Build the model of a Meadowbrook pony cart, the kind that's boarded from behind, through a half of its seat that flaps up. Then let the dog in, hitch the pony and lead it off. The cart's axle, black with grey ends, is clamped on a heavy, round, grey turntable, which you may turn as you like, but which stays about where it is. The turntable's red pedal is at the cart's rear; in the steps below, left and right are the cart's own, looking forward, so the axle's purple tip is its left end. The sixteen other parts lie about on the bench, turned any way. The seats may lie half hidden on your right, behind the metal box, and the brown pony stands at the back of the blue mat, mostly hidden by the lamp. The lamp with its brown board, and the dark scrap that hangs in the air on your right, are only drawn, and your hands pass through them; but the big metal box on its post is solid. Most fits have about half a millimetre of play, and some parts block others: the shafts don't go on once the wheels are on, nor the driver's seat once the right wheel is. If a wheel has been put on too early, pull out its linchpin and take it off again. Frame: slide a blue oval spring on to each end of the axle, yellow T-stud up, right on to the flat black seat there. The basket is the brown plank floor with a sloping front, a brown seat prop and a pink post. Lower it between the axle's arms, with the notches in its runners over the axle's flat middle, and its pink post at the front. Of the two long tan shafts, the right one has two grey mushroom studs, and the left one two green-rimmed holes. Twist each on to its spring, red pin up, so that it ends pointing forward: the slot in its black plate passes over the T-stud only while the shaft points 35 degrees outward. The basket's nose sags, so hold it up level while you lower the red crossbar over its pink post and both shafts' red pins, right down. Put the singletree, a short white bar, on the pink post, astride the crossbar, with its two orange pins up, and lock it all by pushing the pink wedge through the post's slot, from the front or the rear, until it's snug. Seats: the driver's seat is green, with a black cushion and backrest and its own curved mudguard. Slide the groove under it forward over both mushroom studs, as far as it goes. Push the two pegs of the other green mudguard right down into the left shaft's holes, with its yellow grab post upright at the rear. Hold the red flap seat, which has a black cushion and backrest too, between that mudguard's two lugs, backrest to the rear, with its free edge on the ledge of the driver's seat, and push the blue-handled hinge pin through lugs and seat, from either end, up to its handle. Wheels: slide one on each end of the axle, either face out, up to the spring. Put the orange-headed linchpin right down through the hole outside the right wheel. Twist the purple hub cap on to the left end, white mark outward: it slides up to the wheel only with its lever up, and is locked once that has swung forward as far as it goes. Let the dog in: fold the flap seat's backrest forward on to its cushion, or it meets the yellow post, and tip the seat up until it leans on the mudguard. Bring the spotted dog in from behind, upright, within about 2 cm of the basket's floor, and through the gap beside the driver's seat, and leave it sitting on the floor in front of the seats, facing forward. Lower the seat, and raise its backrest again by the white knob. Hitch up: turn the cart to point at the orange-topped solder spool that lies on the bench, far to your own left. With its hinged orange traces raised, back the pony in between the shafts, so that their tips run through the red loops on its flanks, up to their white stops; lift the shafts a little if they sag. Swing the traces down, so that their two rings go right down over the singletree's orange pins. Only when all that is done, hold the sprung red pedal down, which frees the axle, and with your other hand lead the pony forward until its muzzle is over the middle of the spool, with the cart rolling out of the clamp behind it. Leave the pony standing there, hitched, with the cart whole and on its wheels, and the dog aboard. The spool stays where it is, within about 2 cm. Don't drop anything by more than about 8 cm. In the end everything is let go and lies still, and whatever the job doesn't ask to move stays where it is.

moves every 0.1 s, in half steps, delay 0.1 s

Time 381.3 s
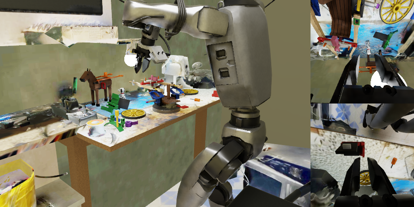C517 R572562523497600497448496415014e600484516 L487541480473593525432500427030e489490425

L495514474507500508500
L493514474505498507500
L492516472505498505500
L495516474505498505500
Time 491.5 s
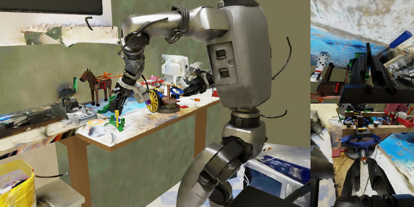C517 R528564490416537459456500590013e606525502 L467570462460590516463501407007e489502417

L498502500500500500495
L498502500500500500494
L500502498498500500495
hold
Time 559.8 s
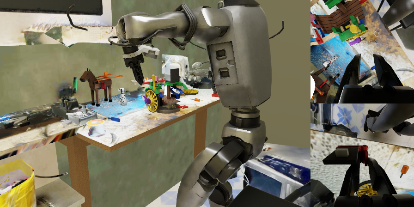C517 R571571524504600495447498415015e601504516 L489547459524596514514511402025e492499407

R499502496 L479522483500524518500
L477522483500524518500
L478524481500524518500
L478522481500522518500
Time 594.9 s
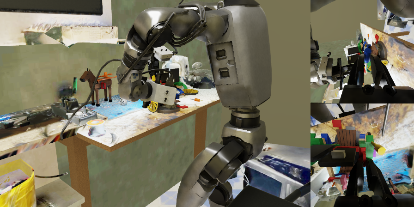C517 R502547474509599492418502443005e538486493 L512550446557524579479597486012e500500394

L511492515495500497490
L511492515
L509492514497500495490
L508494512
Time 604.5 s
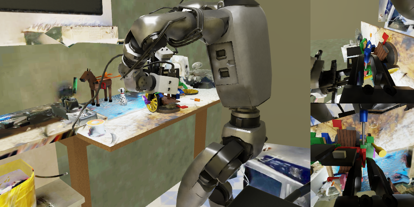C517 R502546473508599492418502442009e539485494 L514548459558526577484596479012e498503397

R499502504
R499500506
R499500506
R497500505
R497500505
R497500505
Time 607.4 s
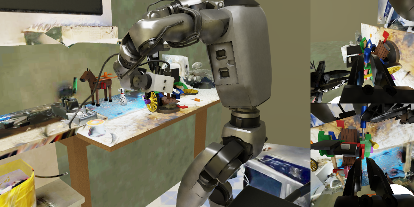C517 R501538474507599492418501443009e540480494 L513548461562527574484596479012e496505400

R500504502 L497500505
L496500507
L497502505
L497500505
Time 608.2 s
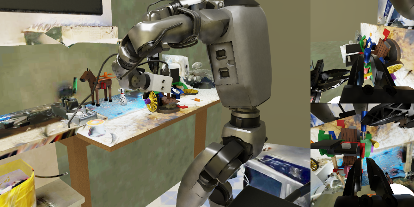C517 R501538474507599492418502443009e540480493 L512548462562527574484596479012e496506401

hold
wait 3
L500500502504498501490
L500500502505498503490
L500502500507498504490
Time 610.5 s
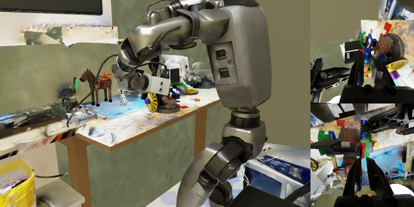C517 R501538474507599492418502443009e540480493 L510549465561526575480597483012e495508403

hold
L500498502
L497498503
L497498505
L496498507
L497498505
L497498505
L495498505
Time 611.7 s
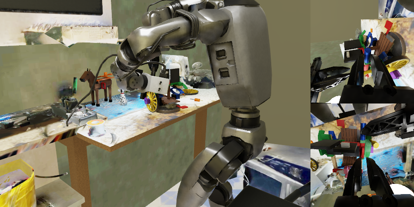C517 R501538474507599492418502443009e540480493 L509549466561526575481597483012e495509404

L497498503
L497498503
L497498503
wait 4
R502488498500500500510
R504476499500500500510
R504466499500502500507
R502476498
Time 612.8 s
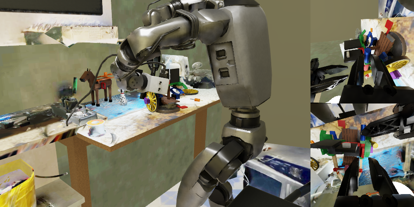C517 R502536474507599492418501443019e540478494 L509549466561526575480597483012e495509404

R511486496502502502500
R519492496
R524492495501502504500
R522496494501504504500
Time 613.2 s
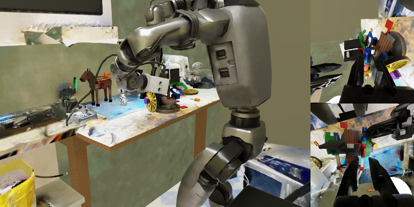C517 R504534474506600492417501444019e542475494 L509549467561526575480597483012e495509404

R517496498
R515498497
R515498499502502502500
R515498499
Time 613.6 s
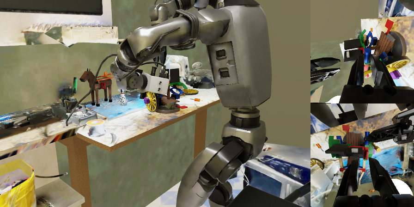C517 R507533473504600493417500445019e544472496 L509549467561526575480597483012e495509404

R515498499501502504500
R513498499
R513498499
R511498498502502502500
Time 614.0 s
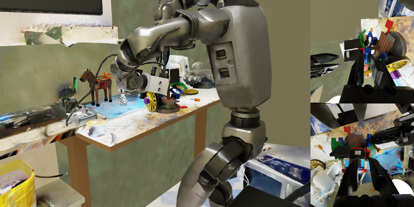C517 R509533473502600493416498445019e546470497 L509549467561526575480597483012e495509404

R511498498
R508498500
R506502499500502502500
R506504499
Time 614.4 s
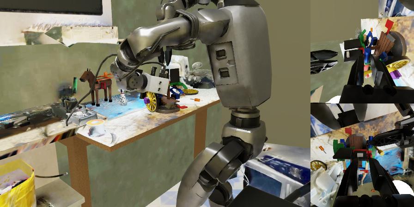C517 R511533472502600493416498446019e547468497 L509549467561526575480597483012e495509404

R508504500502504502500
R508504500
R508506500
R506506501502502502500
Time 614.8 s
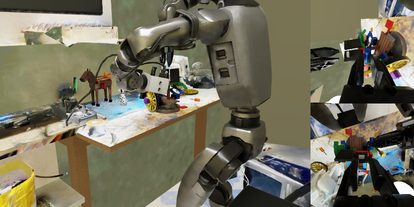C517 R512534472501600493415497447019e547468497 L509549467561526575480597483012e495509404

R503502503
hold
hold
hold
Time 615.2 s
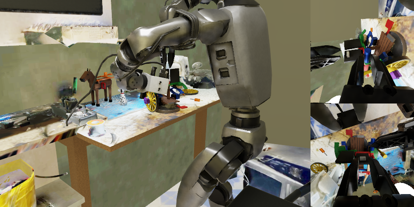C517 R513534472500600494415497447019e548468497 L509549467561525575480597483012e495509404

hold
hold
hold
hold
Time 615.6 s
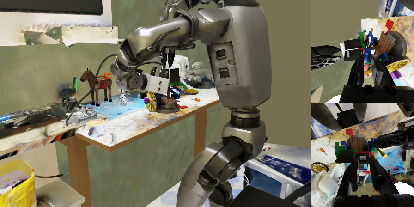C517 R513534472500600494415497447019e548468497 L509549467561525575481597483012e495509404

R498510502
R498518502500498502500
R500516502
R496512507
R494508511
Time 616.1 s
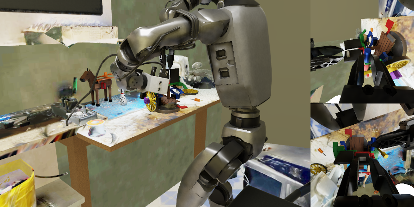C517 R512536472499600493415496448019e547468498 L509549467561525575480597483012e495509404

R490506516
R490502516
R493502515
R493502515
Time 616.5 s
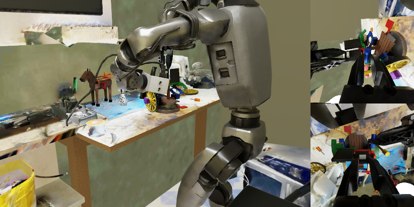C517 R511537475499600493415495447019e547470498 L509549467561525575480597483012e495509404

R493502513
R493502513
R494502511
R496504511
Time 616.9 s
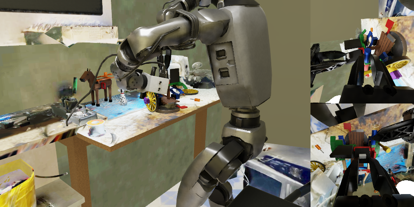C517 R510537476499600493415495447019e547471499 L509549467561525575480597483012e495509404

R496504511498498498500
R496506511
R493504513
R494502509
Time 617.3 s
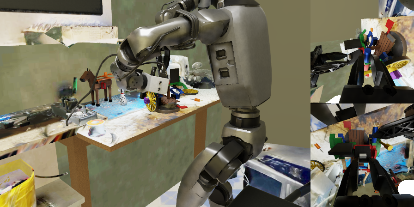C517 R509538478500600492415495447019e547472500 L509549467561525575480597483012e495509404

R496504507
R496506507
R496508507
R494508509
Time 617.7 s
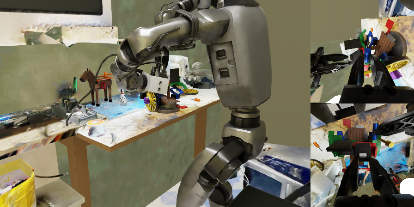C517 R508538479499600492415495447019e547473500 L509549467561525575480597483012e495509404

R497506505
R499504504
hold
hold
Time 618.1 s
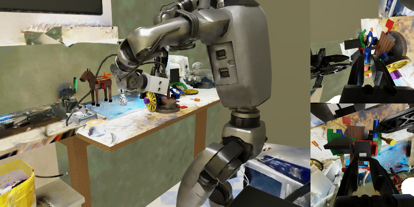C517 R507539480499600492415495447019e546474501 L509549467561525575480597483012e495509404

hold
R499506504498498498500
R496510507
R494510507
R495508505
R495508505
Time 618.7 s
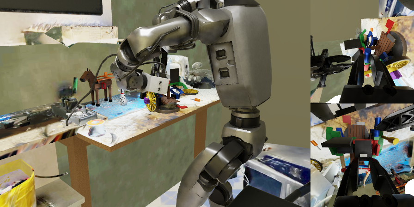C517 R507540481500600491415496447019e546475501 L509549467561525575480597483012e495509404

R495510505498500500500
R495508503
R497508503
R497508503
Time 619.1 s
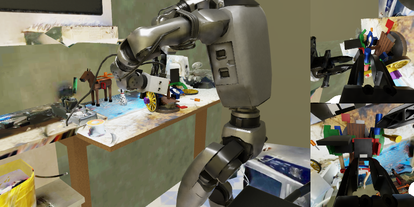C517 R506542482501600490415495447019e545477501 L509549467561525575480597483012e495509404

R497510503
R496508501
R496508501
R498510500498500500500
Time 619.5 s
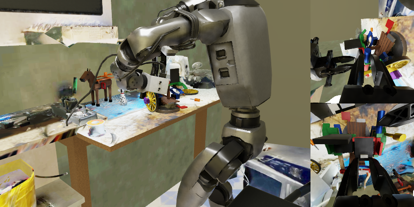C517 R506543483501600491415496447019e545478501 L509549467561525575480597483012e495509404

R498510500
R498508500
R496508501
R496508499
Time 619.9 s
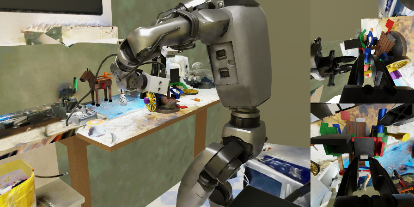C517 R506545483502599490415496447019e545479501 L509549467561525575480597483012e495509404

R498506500
hold
hold
hold
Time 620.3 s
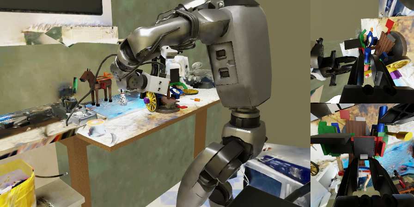C517 R506546483501599490415496447019e544480501 L509549467561525575480597483012e495509404

R498504498
R500508498
R500506498
R500504500
R500492500 L500500500498500498514
R500480500 L500500500498500498513
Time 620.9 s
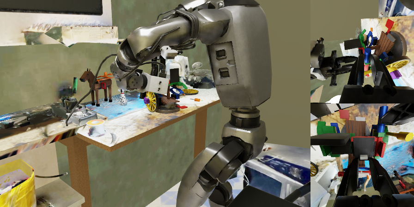C517 R506546483501599490415495447019e544480501 L509548467560525576480597483013e495509404

R500468500 L502500498498500498510
R501464496 L507506495
R501464494 L507506495
R501464494 L508506493
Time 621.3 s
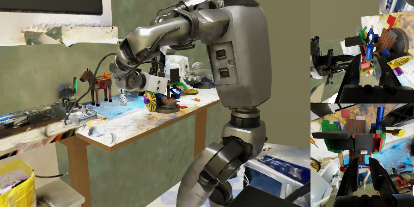C517 R506541484501600491415496447019e545477501 L507548468559525577480597484023e495508404

R499464494 L508506493
R499464494 L508506493
R499476494 L508506493
R499486496 L503504486
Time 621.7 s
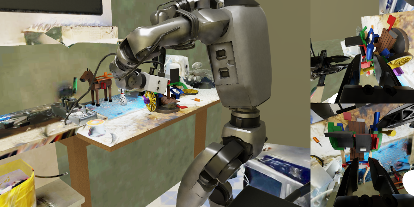C517 R506536484501600491415496447019e546475501 L507548467559525577480597484023e495508404

R499492496 L498502481
R498492498 L492502478
R498494498 L492504478
R498494498 L492504478
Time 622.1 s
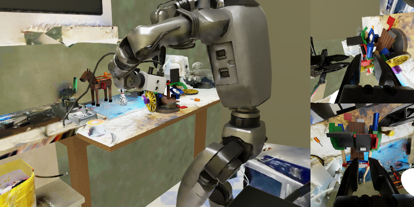C517 R506536484501600491415496447019e546475501 L506547466559524577481597484023e495507403

R499494496 L494502480
R498494498 L496504483
R499494496 L497504485498502502500
R499494496 L497504485
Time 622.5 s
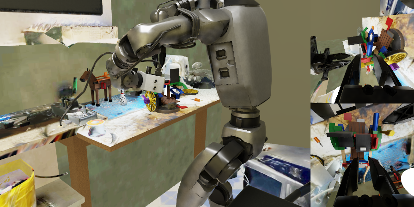C517 R506536484501600491415496447019e546475501 L505546463560524576481597485023e495507403

R499494496 L495504485
R499494496 L497506487
R497494497 L497506487
R497494497 L497506487
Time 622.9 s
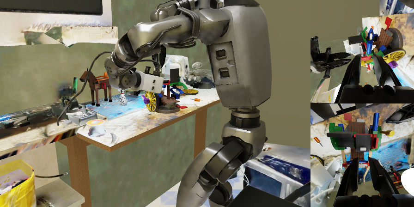C517 R506536484501600491415496447019e546475501 L504546462560524577480597486023e495506402

R497494495 L497506487
R499496496 L499506487
R499496496 L499506487
R499496496 L499506487
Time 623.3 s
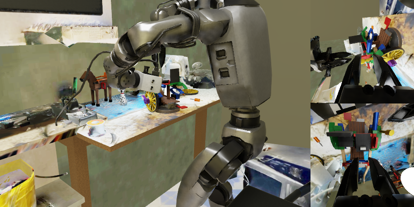C517 R506536484501600491415496447019e546475501 L503545461560524577480597486023e495506402

R499496496 L497506487
R499496496 L497504487
R499496496 L497506487
R498496498 L499506487
